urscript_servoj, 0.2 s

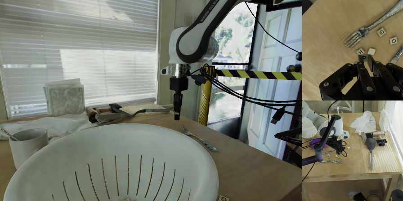R joints -14 29 -6 -117 6 145 -26, 557 -201 73, 0 2 -100, -4 100 2, 17. Camera 514 451 293, 23 -95 -23, -97 -24 1
servoj([-0.2494, 0.4990, -0.1042, -2.0461, 0.0982, 2.5281, -0.4539])
rq_move(205)

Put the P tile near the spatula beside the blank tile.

servoj([-0.1724, 0.4524, -0.1256, -2.1745, 0.0918, 2.6214, -0.3005])
rq_move(255)
